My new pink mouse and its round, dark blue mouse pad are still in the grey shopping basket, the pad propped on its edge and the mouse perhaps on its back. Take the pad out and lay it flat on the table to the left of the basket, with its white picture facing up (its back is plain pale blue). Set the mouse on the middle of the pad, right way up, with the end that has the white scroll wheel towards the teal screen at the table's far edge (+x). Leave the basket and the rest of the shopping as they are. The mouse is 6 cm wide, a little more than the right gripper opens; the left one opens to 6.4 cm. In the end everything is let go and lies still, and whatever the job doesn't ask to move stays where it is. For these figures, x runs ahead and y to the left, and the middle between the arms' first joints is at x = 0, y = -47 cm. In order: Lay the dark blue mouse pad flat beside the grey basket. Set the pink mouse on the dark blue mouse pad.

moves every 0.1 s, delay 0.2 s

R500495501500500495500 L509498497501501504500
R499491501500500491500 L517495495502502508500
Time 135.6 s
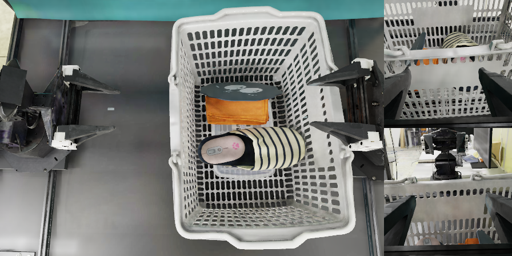C576 R540616292400493502502497600063 L459622290599510496496498400064

R502482501499500488500 L530490493504503513500
R505476501499500487500 L537487492505504515500
R505479500499500491500 L529489494504503511500
R509479499500499491500 L530491496504502512500
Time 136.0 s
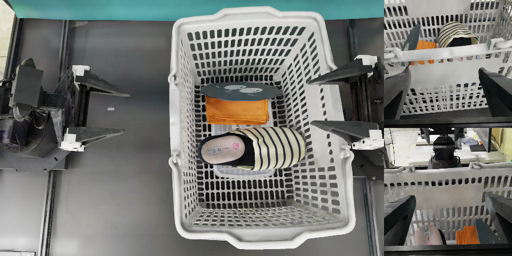C576 R541615292400509503503497600063 L468622288596526493493501400064

R514478498499498489500 L535491498505501514500
R512480498499499492500 L528491498505501510500
R517479497498499491500 L529492501505500511500
R524478495499498489500 L534493503507498514500
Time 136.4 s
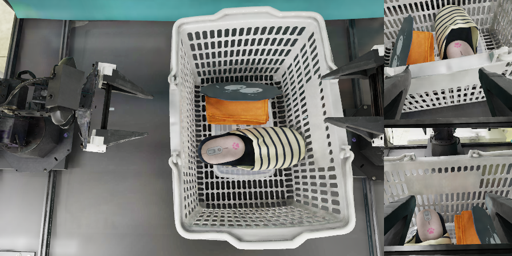C576 R546610292403524502502497600063 L480622287590544493490505401064

R519482496500498492500 L526493503505498510500
R519483497500498493500 L527493505506497510500
R523483496500498492500 L533494508507496513500
R517485497499499494500 L537496512508494515500
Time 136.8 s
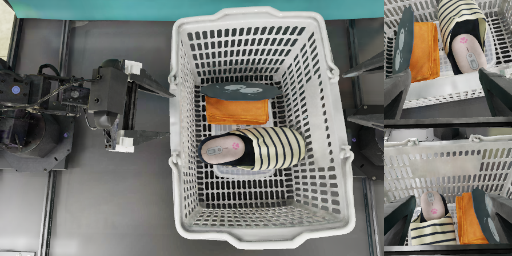C576 R552607291406534500499497600063 L488624287582557498492509401064

R508489497 L537497514509493515500
R502493498 L534497516509491514500
R500493499 L529495515509491512500
R500493499 L522493512507493508500
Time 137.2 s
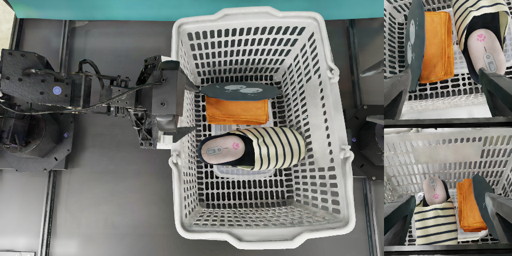C576 R556605290409541500499498600063 L503628292566574513498519402064

R500493499 L518491510506493506500
R499495499 L515489509505494504500
R499497499 L513489508505494503500
R499498499 L510487507504495501500
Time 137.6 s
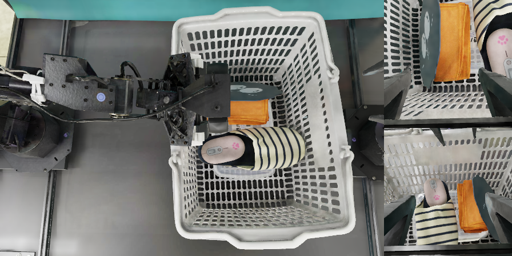C576 R557604290408539500498498600063 L509630295556580522502525403064

L508487506503496501500
L507486506503496500500
L507486506503496500500
L507485506504496500500
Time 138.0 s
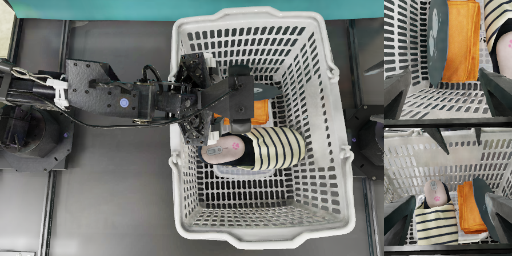C576 R556603290408539499498498600063 L512632298550582528505530405064

L506486505503496500500
L503485504502497498500
L501484502501498497500
L500483502500499496500
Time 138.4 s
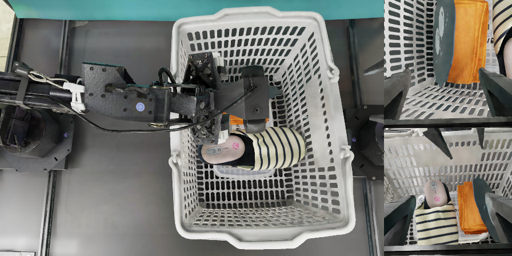C576 R556603290408539499498498600063 L514632299546583532507533406064

L500484501500500496500
L500484501500500496500
L500485502500500496500
L499487501500500497500
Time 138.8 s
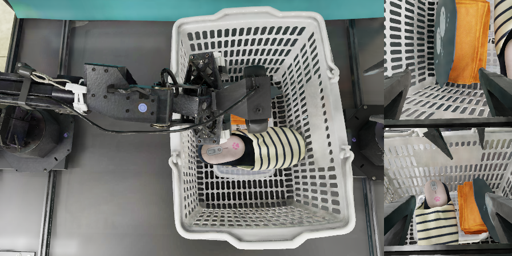C576 R556603290408539499498498600063 L514631299546582533508533406064

L499489501
L499494501
L499497501
hold
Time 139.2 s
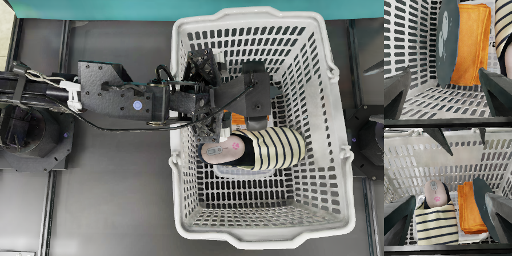C576 R556603290408539499498498600063 L514629299548581532509532406064

hold
hold
hold
L501505500502499503480
L502510500505498507480
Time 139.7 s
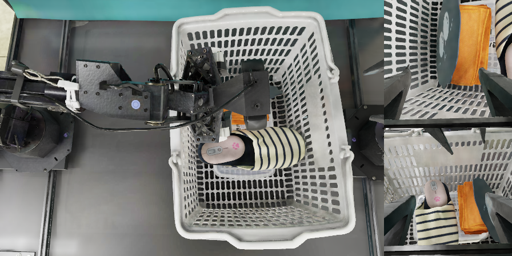C576 R556603290408539499498498600063 L514628299548581533509533406060

L505518496507497511488
L507526493508497514500
L507528493509497515500
L507529494510497515500
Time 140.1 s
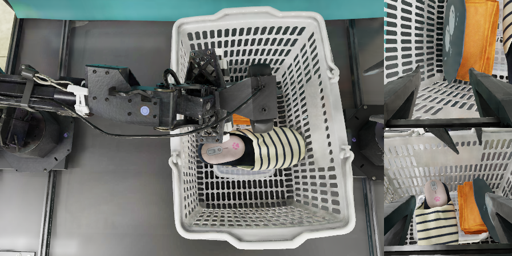C576 R556603290408539499498498600063 L515631299539583540509540409044

L508531499509497513500
L508533502508497512500
L508533507505498509500
L508531510504499505500
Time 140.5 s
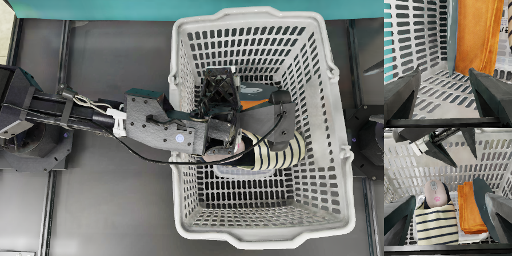C576 R556603290408539499498498600063 L517640299525583550506550413044

L507528514502499503500
L507529517
L503524515
L502524514
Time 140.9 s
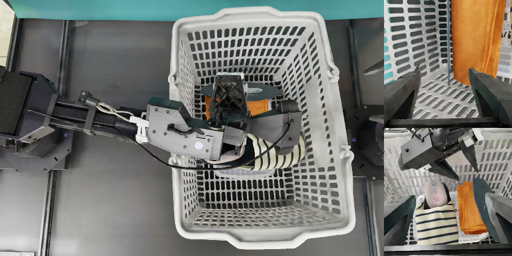C576 R556603290408539499498498600063 L520647301523582552504552415044

L501524512
L502525512
L501520510
L500519510
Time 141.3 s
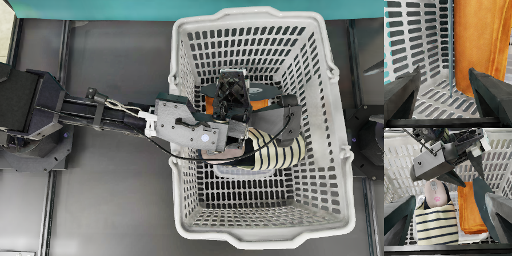C576 R556603290408539499498498600063 L521652305523582552504552415044

L499518509
L500519508
L499518509
L500518509
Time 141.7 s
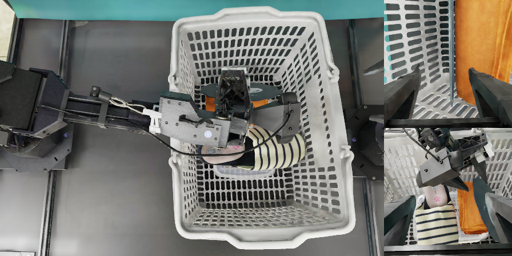C576 R556603290408539499498498600063 L522654307523582552504552415044

L500517508
L498516507
L497513505
L498511504
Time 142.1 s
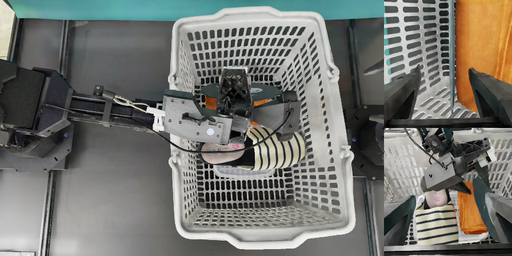C576 R556603290408539499498498600063 L523656308523582552504553415044

L498510503
L498511503
L498508503
L498506502
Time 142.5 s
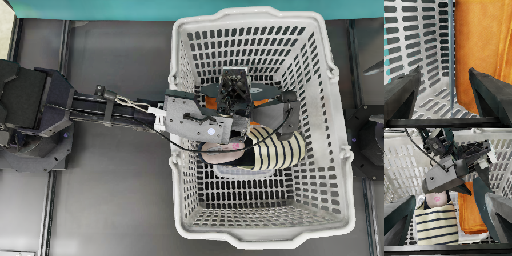C576 R556603290408539499498498600063 L522658309522583552504553415044

L499503501
hold
hold
hold
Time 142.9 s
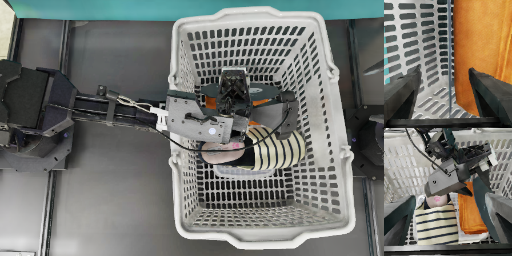C576 R556603290408539499498498600063 L522659309520583552504553415044

hold
L500500501500500500460
L500500500500500499460
L500500500500500500470
L500499500500500500490
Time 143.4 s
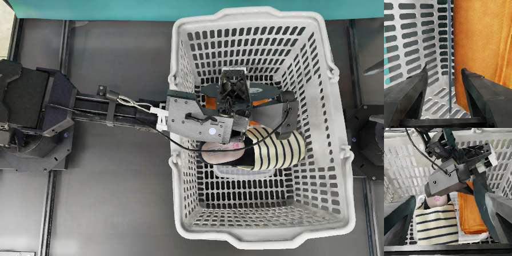C576 R556603290408539499498498600063 L522660309520583553504553415006

hold
L500498500
hold
hold
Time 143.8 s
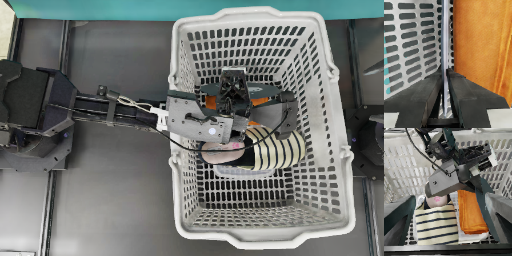C576 R556603290408539499498498600063 L522659309520583553504553415001

hold
L500487498
L500477496500501499500
L500466494500502497500
L500458493500503495500
L497447493500505491500
L494441492500507488500
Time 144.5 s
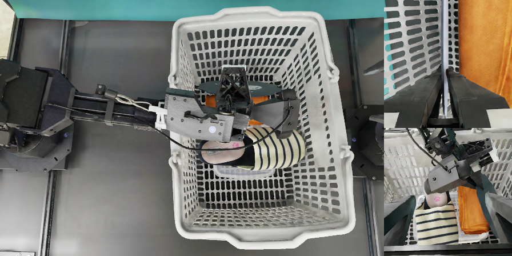C576 R556603290408539499498498600063 L521654309520583553503553415001

L492446490500508488500
L492456492500508490500
L495474492500506494500
L497486494500503497500
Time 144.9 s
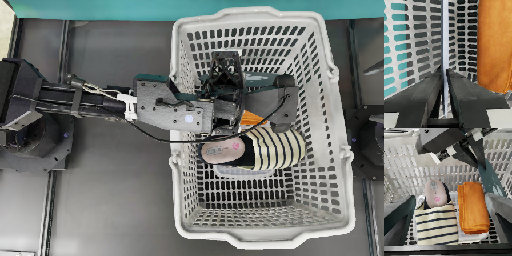C576 R556603290408539499498498600063 L519636308534580550503553415001

L499494495
L500495494
L500495494
L500495494
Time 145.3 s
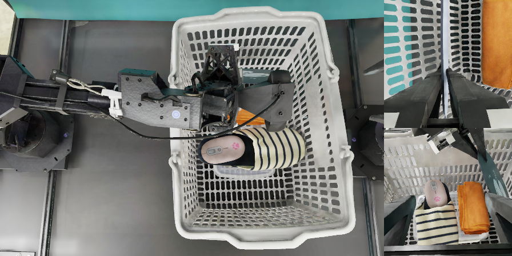C576 R556603290408539499498498600063 L518635308535579550503553415001

L500495496
L500497496
L500498499
hold
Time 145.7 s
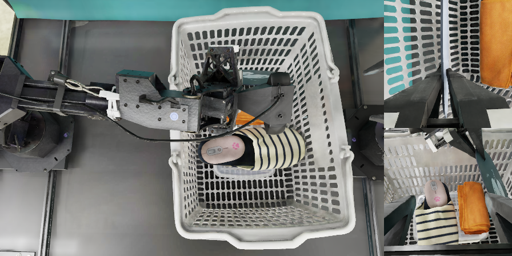C576 R556603290408539499498498600063 L518634307536579550502553415001

hold
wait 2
L497488500500503496500
L494475501500506493500
L488457501501509488500
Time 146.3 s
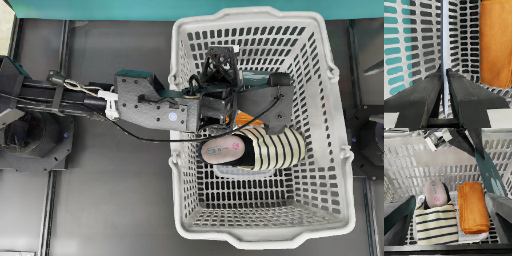C576 R556603290408539499498498600063 L518632306537579549502553415001

L483447502501510486500
L476444500502509487500
L471445499503508488500
L464453494504506492500
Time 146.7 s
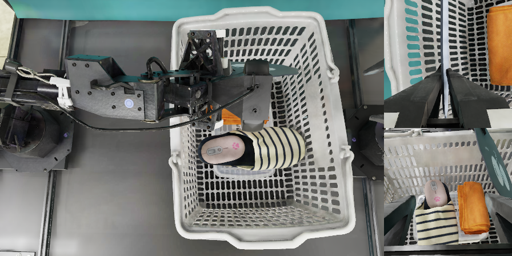C576 R556603290408539499498498600063 L512614305555571544499554416001

L459458490505505495500
L460474485504503499500
L462486485504501501500
L465494487504499503500
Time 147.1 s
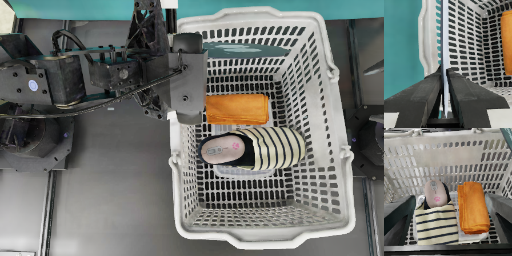C576 R556603290408539499498498600063 L497596302565563544499558418001

L479500492503498503500
L479505491503498504500
L474509490503497505500
L466508487504497505500
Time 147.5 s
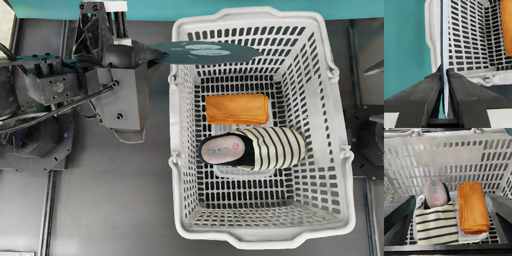C576 R556603290408539499498498600063 L485593298563562547499561421001

L478508490503497505500
L478510490504497505500
L474513490504495506500
L468514486505496506500
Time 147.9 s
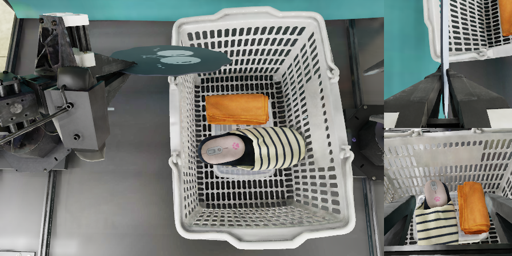C576 R556603290408539499498498600063 L475593296560563550499563422002

L479513489504497505500
L479514490505497505500
L475516490505495506500
L469517486506495507500
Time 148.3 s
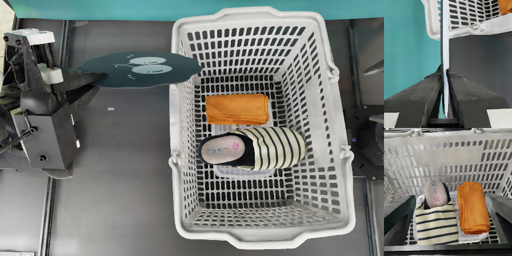C576 R556603290408539499498498600063 L464595293556563554500565424002

L480514489505497506500
L482519489506496505500
L480527488508495506500
L476531484509496507500
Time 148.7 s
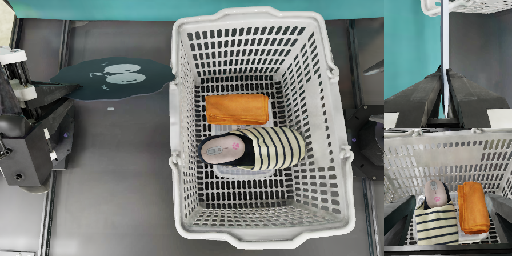C576 R556603290408539499498498600063 L454599290551564557500567426002

L486522487507497506500
L493527489507497505500
L495535490508496505500
L495544486509496507500
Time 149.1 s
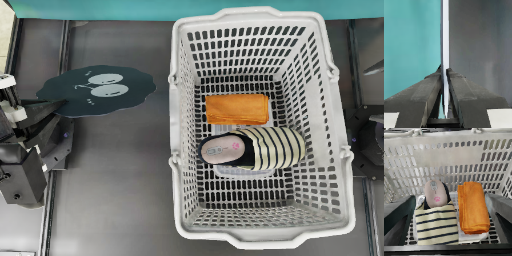C576 R556603290408539499498498600063 L446607287546563562499570429002

L498533488508498506500
L500533489507498506500
L501539489508497506500
L502546488508497506500
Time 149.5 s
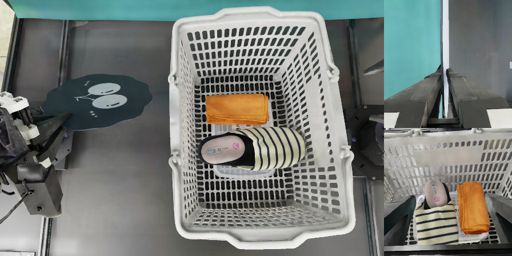C576 R556603290408539499498498600063 L444617284542562566497574432002

L502534490507498505500
L502534491507499505500
L501539491508498506500
L501546490508498507500
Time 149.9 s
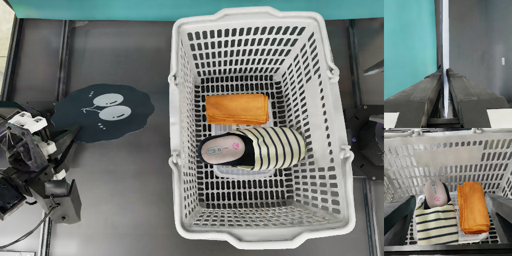C576 R556603290408539499498498600063 L444629281538561570496576436002

L501534493507498505500
L501534494507498505500
L500539493507498505500
L499546492508498506500
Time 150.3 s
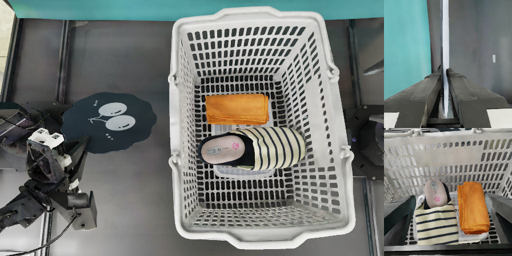C576 R556603290408539499498498600063 L445640278535560572493579439002

L499534495507498505500
L499534496507498505500
L499538496507497505500
L498545496508497505500
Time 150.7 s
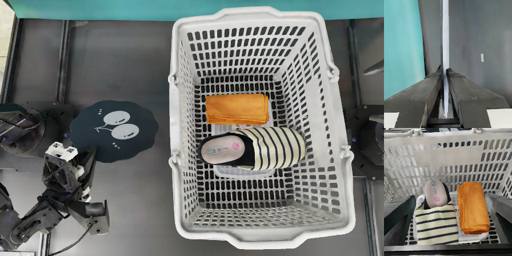C576 R556603290408539499498498600063 L445652276531558575491580441002

L497534498507498504500
L497531500506499504500
L497530500506499504500
L496530501506498504500
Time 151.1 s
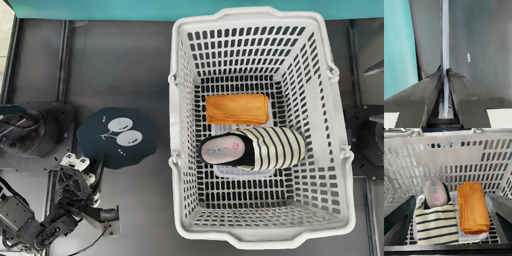C576 R556603290408539499498498600063 L445663274528557577490582444002

L496527501506498503500
L497519502506499502500
L496516504505499503500
L496515504505499503500
